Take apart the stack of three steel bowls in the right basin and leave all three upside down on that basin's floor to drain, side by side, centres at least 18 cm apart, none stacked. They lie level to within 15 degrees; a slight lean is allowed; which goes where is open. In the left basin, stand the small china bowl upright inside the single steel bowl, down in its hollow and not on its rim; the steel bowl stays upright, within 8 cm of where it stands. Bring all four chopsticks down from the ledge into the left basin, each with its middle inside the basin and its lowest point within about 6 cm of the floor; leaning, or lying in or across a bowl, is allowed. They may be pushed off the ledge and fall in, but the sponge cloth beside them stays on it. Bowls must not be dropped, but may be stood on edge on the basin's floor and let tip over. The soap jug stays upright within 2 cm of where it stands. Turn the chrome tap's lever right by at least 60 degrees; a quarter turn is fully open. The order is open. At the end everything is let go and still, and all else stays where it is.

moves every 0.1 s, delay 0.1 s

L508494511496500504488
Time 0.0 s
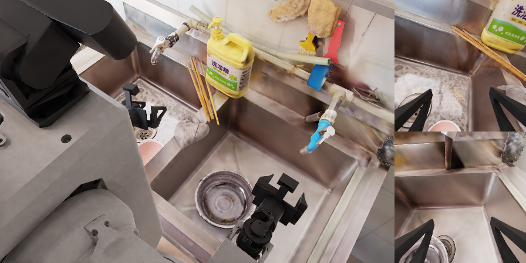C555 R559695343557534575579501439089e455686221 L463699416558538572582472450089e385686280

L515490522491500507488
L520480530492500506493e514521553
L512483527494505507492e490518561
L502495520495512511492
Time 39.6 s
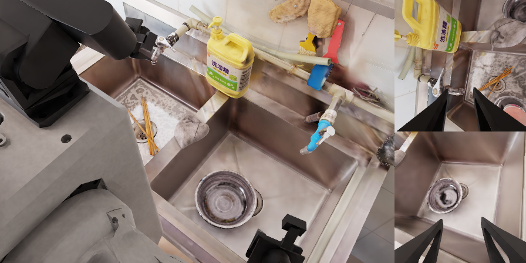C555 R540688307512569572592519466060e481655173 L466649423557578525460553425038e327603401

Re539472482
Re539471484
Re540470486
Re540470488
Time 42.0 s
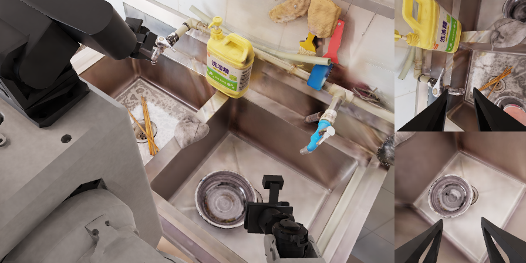C555 R537695329494577563600507501060e543642186 L466649423557578525460553425038e327603401

R504527559495473483500e553515575
R501531564495468481500e553516581
R498534568495464480500e553517588
R496537569496460479500e553515592
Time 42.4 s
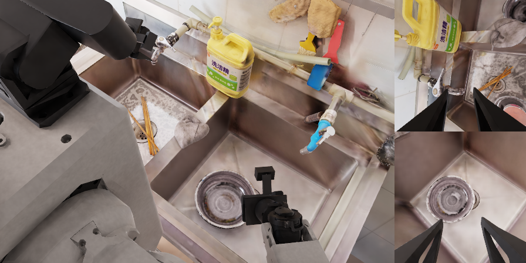C555 R535698335491578562599503512060e548645194 L466649423557578525460553425038e327603401

R497533562496463480500e549511584
R495536562496459479500e549509587
R492537561496455479500e549507589
R490538560496452479500e547506591
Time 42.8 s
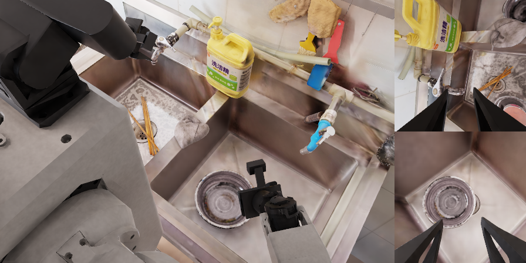C555 R534703342487579559597497526060e553647202 L466649423557578525460553425038e327603401

R487539557496448478500e545504592
R486539554496446478500e543503593
R484540550495443478495e541502592
R483541547495441478495e538501593
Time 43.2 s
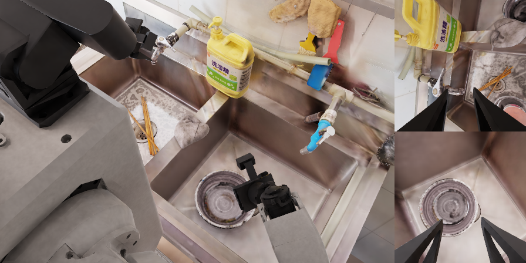C555 R531707348482580557591492541060e557649210 L466649423557578525460553425038e327603401

R487536540495448479500e534499583
R488535536494448480500e530499580
R490533532494451481500e527499575
R492530528495455482500e523498569
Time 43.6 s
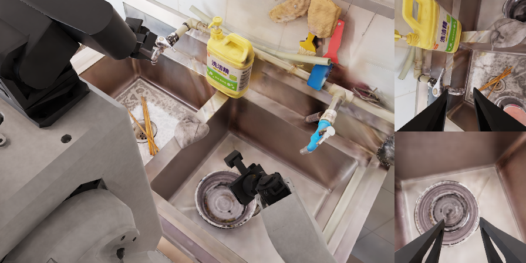C555 R526712355473582551575485565055e562650222 L466649423557578525460553425038e327603401

R496523523495462484500e519498558
R498519519496468487500e515498549
R500513517497475489500e511498540
R500508516499482492500e507500531
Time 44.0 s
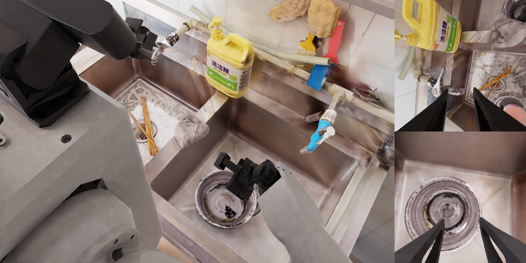C555 R523720359468587537548481586055e566651234 L466649423557578525460553425038e327603401

R499501515501489496500
R497501509501492498500
R497503503500495499500
R500502502
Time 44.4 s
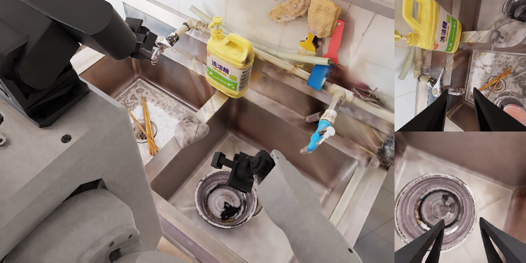C555 R522721363467589532532478592055e568651242 L466649423557578525460553425038e327603401

hold
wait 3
R502514507503501497500
R506528512506501494500
R505536512506502492500
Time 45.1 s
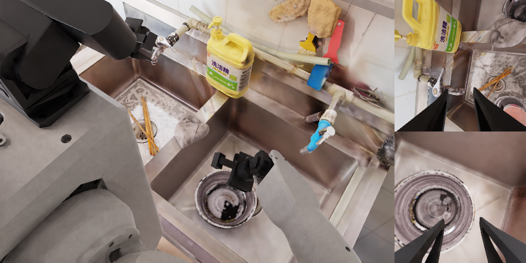C555 R523723364469589534531476592055e568651243 L466649423557578525460553425038e327603401

R500526504503501496500
R501520509502501497500
R507518515503501496500
R509516518504501496500
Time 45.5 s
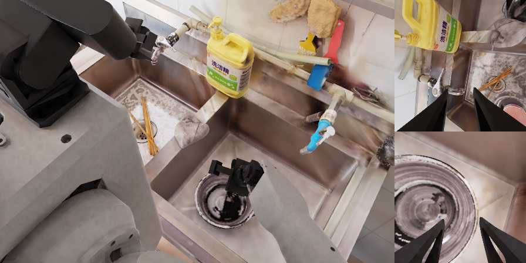C555 R525736368478589540530468590055e564656245 L466649423557578525460553425038e327603401

R505513514503500498500
R503509508
R502509505501501499500
R501509504
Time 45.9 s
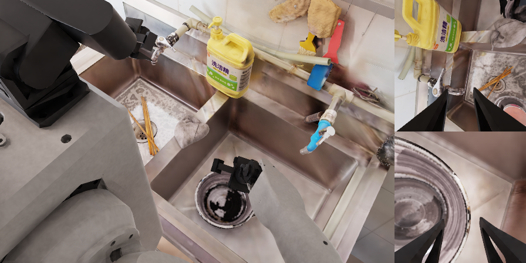C555 R528740373480588543529464588055e562659249 L466649423557578525460553425038e327603401

R500509504
R500509502
R500508502
R500508502
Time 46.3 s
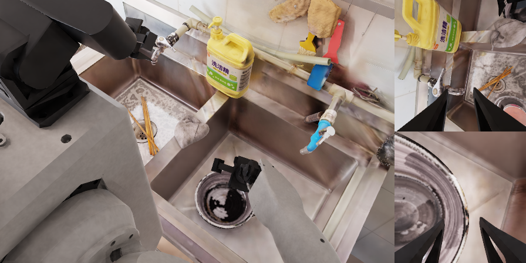C555 R529743375481588544530463588055e561660251 L466649423557578525460553425038e327603401

R500507503
R499505502
R499503500500500500460
R499501499500500500460
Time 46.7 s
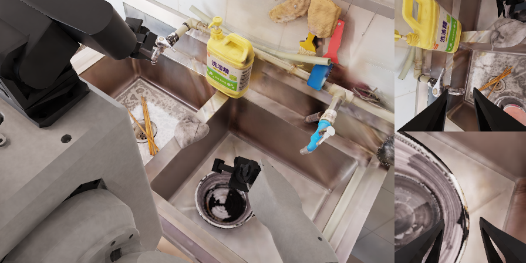C555 R529745376481588544530463588048e561661252 L466649423557578525460553425038e327603401

R500500500500500500460
R502501501501500499470
R502501500501500499470
R503501500500500499470
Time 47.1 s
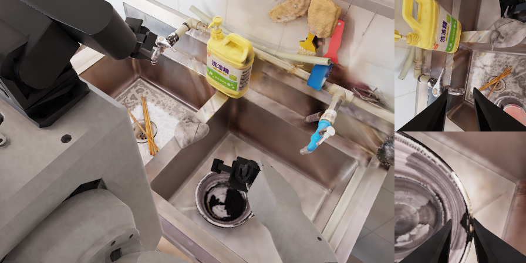C555 R528745376481588543530463588031e560661252 L466649423557578525460553425038e327603401

R502501500
R502501500e497503498
hold
R500502498
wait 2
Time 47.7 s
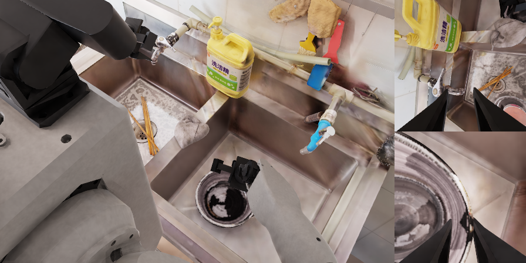C555 R528745376481588544529463588031e560662251 L466649423557578525460553425038e327603401

R494501495
R487501490
R481501487
R477502484
R480493482491499505490
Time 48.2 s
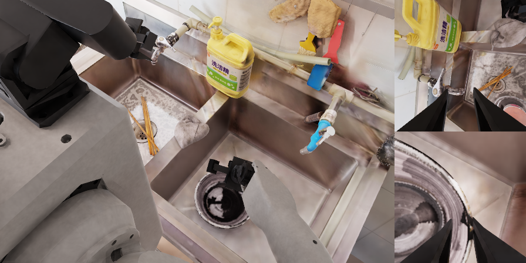C555 R525744376483587546529460587030e559662250 L466649423557578525460553425038e327603401

R480483481482499508490
R485469489480499509473
R492457501483500507478
R496447506492500504482
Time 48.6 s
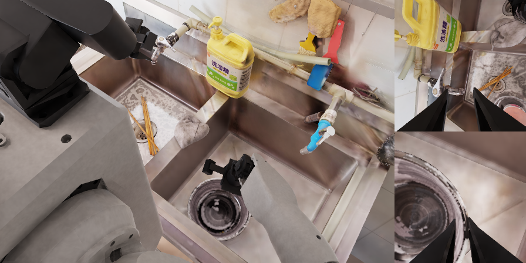C555 R520740366475594522532486594017e562660252 L466649423557578525460553425038e327603401

R494440508500499502486
R494438505509499499488
R499443501515499496490
R507447496517499495492e508486466
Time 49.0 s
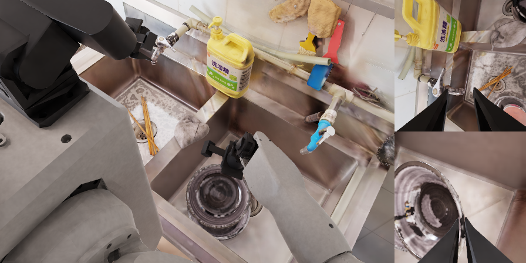C555 R519718371477593528531480593009e566654253 L466649423557578525460553425038e327603401

R511451492516499496492e507486463
R506472492509499498492
R498491492
R495497497
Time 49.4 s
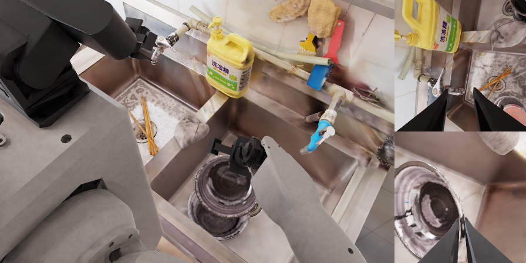C555 R524704369484588544530462588009e569649242 L466649423557578525460553425038e327603401

R493495500
R492494500
R492494500
R494496500
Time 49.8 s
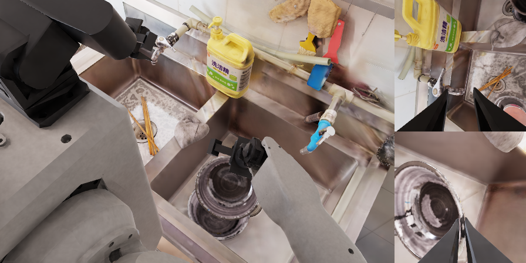C555 R524704368483588544529462588009e569649242 L466649423557578525460553425038e327603401

R497497500
R500498500
hold
hold
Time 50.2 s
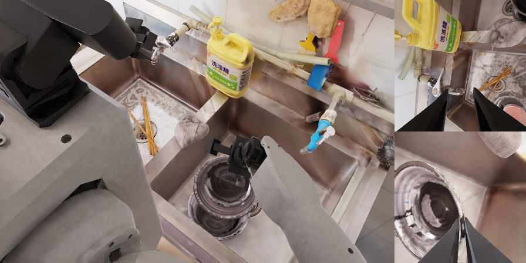C555 R523704368482588543529463588009e569649242 L466649423557578525460553425038e327603401

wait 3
R513493505504503498492
R527486509508506495492
R528486509509507494492
R531489504508507494492
